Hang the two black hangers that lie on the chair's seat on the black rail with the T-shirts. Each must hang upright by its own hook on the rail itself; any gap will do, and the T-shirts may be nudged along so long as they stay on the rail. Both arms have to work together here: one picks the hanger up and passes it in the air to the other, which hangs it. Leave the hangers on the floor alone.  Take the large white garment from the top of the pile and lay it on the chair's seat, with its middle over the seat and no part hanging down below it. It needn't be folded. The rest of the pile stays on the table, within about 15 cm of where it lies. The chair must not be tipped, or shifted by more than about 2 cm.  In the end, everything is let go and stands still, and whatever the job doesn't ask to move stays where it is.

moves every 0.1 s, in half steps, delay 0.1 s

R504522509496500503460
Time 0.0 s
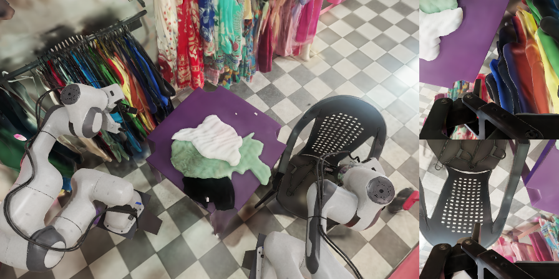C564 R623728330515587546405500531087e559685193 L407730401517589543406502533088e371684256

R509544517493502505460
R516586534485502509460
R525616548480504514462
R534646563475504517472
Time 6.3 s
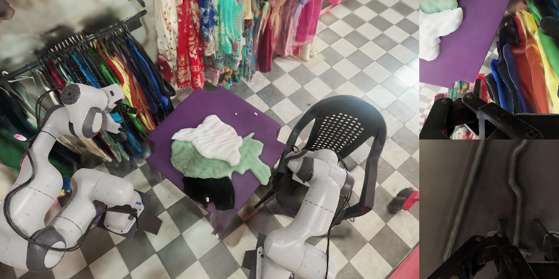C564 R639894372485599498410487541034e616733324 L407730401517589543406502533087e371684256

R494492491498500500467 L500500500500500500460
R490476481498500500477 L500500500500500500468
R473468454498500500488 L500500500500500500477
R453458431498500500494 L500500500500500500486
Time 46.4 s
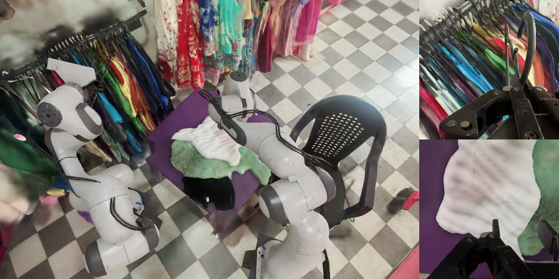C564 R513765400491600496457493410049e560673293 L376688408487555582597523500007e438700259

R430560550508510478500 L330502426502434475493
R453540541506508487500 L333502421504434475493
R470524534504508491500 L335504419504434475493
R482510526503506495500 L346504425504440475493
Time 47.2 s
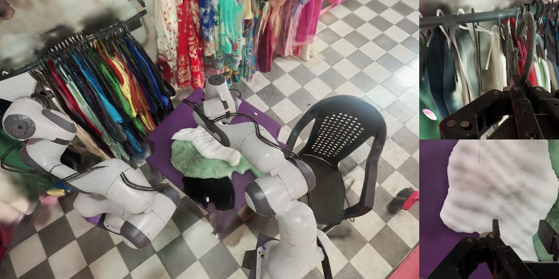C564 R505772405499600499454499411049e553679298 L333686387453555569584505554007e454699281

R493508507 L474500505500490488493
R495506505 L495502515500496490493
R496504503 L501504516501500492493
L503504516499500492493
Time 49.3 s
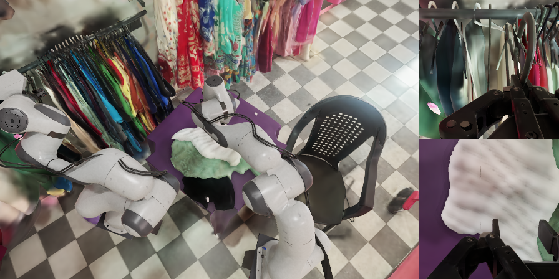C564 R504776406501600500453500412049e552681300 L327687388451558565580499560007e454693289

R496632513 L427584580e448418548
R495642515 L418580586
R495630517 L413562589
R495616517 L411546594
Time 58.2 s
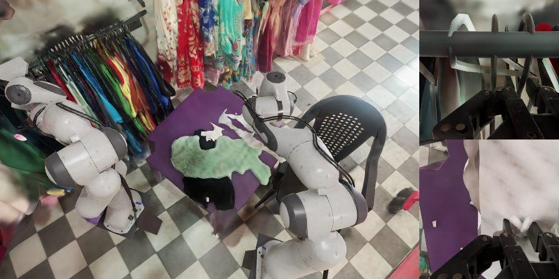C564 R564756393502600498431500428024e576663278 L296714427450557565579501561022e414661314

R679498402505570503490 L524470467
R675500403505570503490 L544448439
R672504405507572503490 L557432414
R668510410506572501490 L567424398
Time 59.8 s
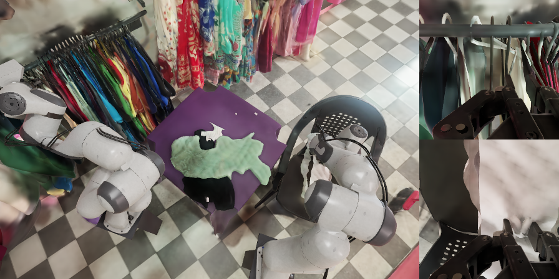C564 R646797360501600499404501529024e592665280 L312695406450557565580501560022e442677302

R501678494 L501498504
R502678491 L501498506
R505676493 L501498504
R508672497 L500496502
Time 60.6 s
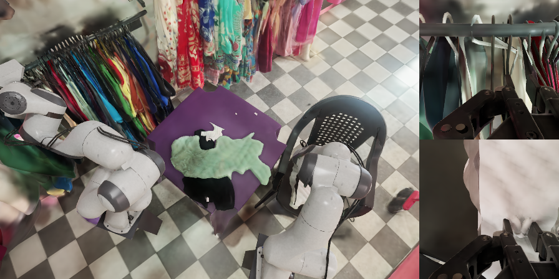C564 R646848359501600497404501529024e602690312 L312695406450558564579501561022e443677303

R571624479
R602588467506502501490
R617560462506502501490 L502498502
R619542462507502503490
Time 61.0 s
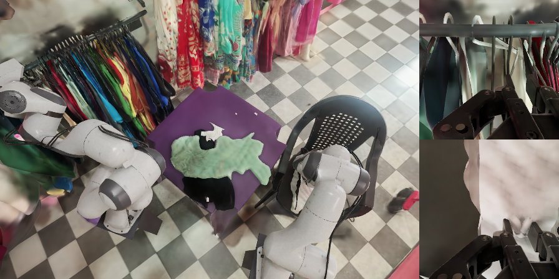C564 R656867354501600497404502529024e613705317 L312695406450558564579501561022e443677304

R613536463507500503490
R599534465505500503490
R587538466
R574538470
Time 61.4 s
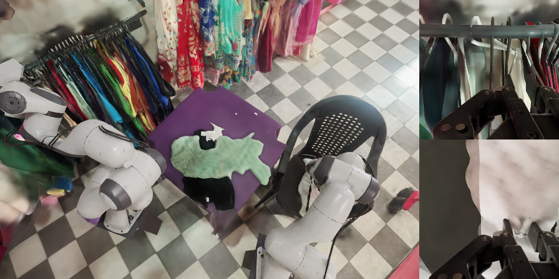C564 R674872348502600499405502531024e624712314 L312695407450558565579500561022e443677304

R566538472503496504490
R555534476503496504490
R547530479503496506490
R528522487501498506490
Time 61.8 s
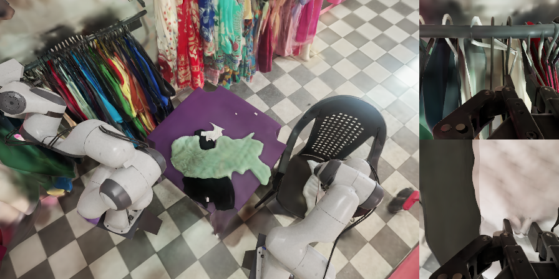C564 R685876344502600499405503531024e631717312 L312695406450558565580501560022e443677304

R513512494503498506490
R502506498
R494502499
R493500497
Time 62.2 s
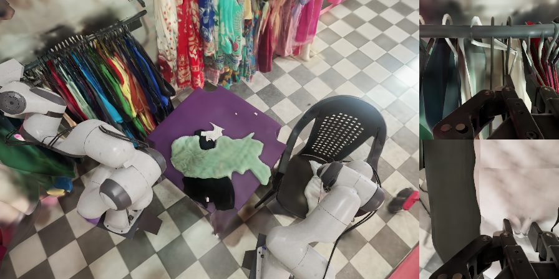C564 R689878343502600499405502531024e633720311 L312695406450558565580501560022e443677304

R493500495
R495500495
R497500494
R497498494
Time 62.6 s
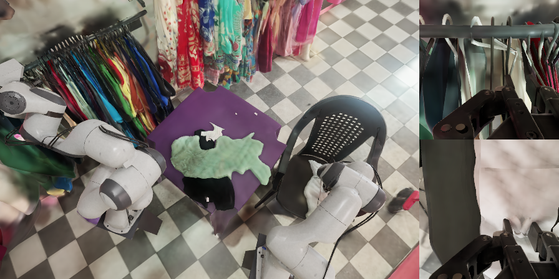C564 R688879343501600500405501530024e634720310 L312695406450558565580501560022e443677304

R495498497
R495498497
R496496499
R498496498
R498496498498500500525
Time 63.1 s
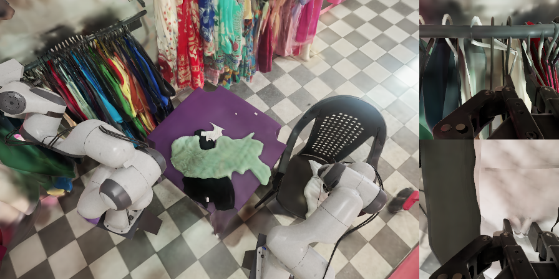C564 R688879343500600500404500530024e635720309 L312695406450558565580501560022e443677304

R498496498498500500525
R498496498498500500525
R500496500500500498517
R502496500500500498508
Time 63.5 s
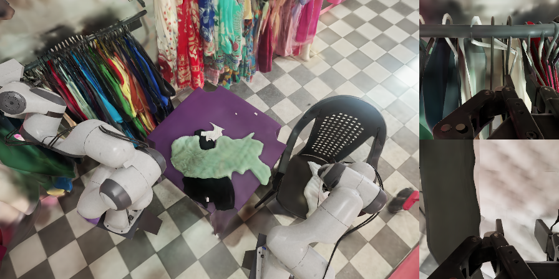C564 R687879343499600500404499529045e635720309 L312695406450558565580501560022e443677304

R502496500
hold
hold
hold
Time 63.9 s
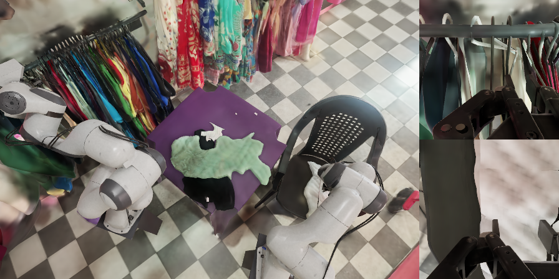C564 R688879343499600500404499529049e635720309 L312695406450558565580501560022e443677304

hold
hold
hold
R500480498
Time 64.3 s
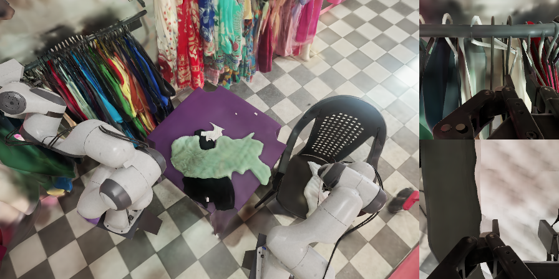C564 R688879343500600500404500529049e634720309 L312695406450558565580501560022e443677304

R500458500
R500422500
R498392500
R494356499
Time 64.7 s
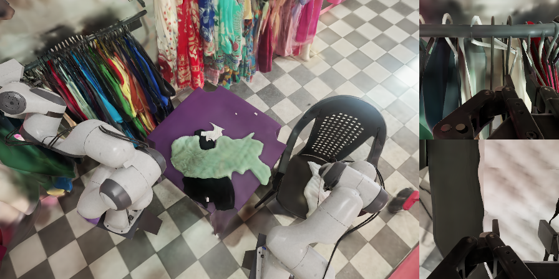C564 R689873343501600500404501529049e633715309 L312695406450558565580501560022e443677304

R489330496
R485314495
R482306493
R480318491
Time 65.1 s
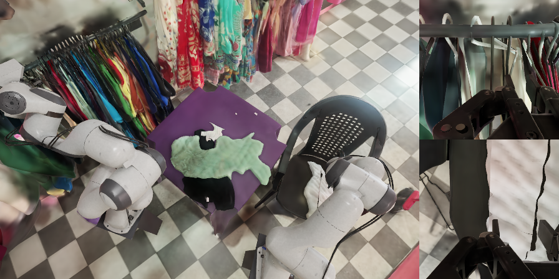C564 R690850344502600500404502529049e626698304 L312695406450558565580501560022e443677304

R480332489
R480370489
R484402491
R487444494
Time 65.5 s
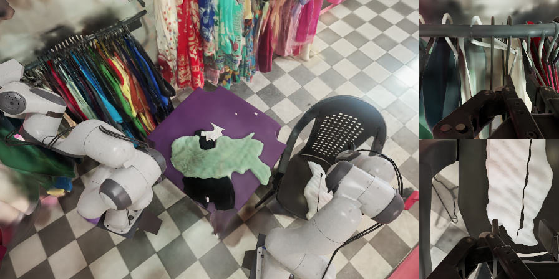C564 R689826343501600500404501529049e618682296 L312695406450558565580501560022e443677304

R491476496
R496494499
hold
R503502504
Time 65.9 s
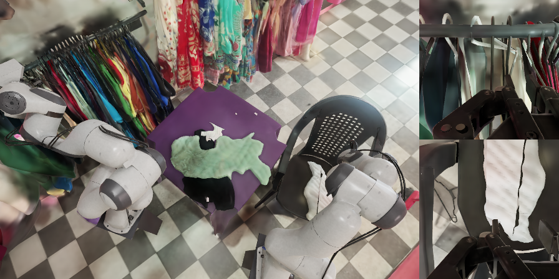C564 R687821342500600500404500529049e615678293 L312695406450558565580501560022e443677304

R505500505
R505500505
R505500505
R505500505
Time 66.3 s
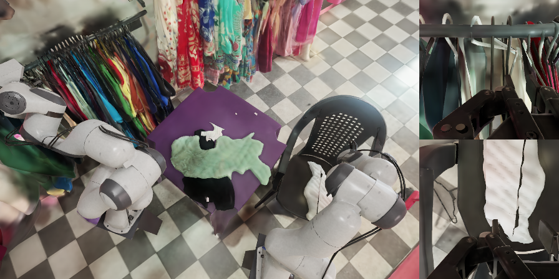C564 R687821342500600500404500529049e615678293 L312695406450558565580501560022e443677304

R505500505
R505500505
R505500503
R504502501
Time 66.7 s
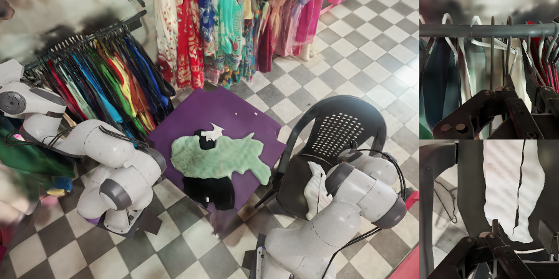C564 R687821343500600500404500530049e615678293 L312695406450558565580501560022e443677304

R502504502
R502504500
R502504500
R502504500
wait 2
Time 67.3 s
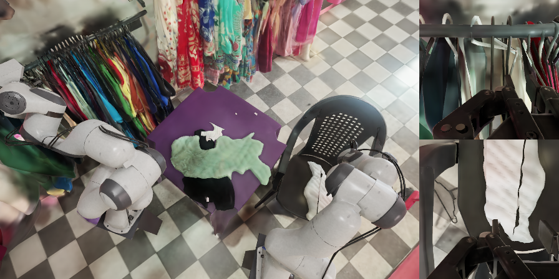C564 R688821343500600500404500530049e615678293 L312695406450558565580501560022e443677304

hold
hold
hold
hold
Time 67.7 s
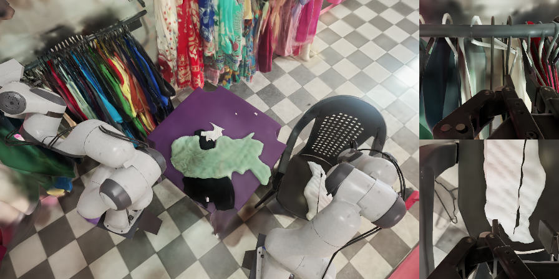C564 R688821343500600500404500530049e615679293 L312695406450558565580501560022e443677304

hold
hold
hold
hold
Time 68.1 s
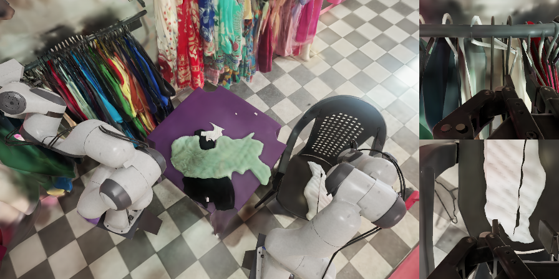C564 R688821343500600500404500530049e615679293 L312695406450558565580501560022e443677304

done
